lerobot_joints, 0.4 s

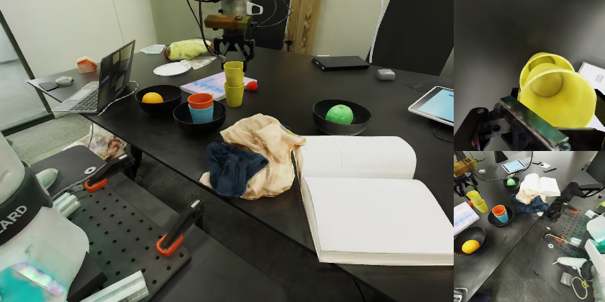R joints 13 57 9 -67 -9 122 4, 720 243 139, 0 0 -100, -32 95 0, 78. Camera 47 -307 419, 60 53 -60, 65 -76 -2
{"j1.pos": 12.8, "j2.pos": 56.6, "j3.pos": 8.7, "j4.pos": -66.6, "j5.pos": -9.1, "j6.pos": 122.4, "j7.pos": 3.6, "grip.pos": 88}

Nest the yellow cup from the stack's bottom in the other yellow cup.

{"j1.pos": 13.0, "j2.pos": 57.6, "j3.pos": 8.3, "j4.pos": -66.9, "j5.pos": -9.2, "j6.pos": 124.3, "j7.pos": 4.7, "grip.pos": 44}
